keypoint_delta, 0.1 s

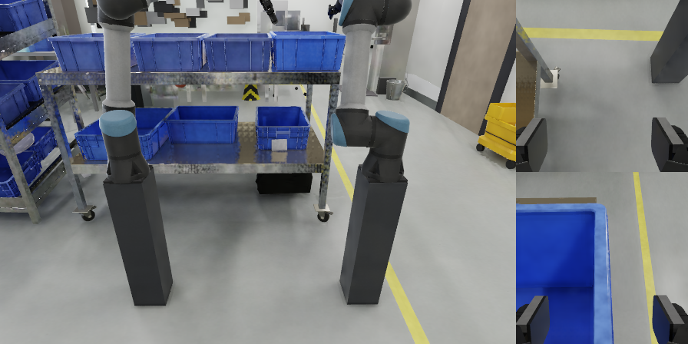R 430 4 1864, 0 50 86, 100 0 0, 59. L 64 14 1375, 47 88 0, 1 0 -100, 60. Camera 758, 0 45 89, 100 0 0

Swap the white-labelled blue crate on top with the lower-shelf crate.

done
